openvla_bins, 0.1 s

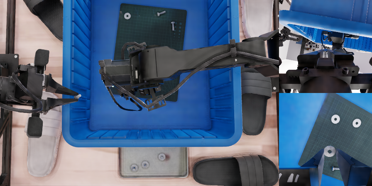R 16 -38 776, -6 7 100, -32 -95 5, 20. L -152 9 609, 91 10 40, 0 -97 24, 10. Camera 861, -2 -6 -100

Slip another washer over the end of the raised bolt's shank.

130 132 109 123 114 138 0 128 128 128 128 128 128 0
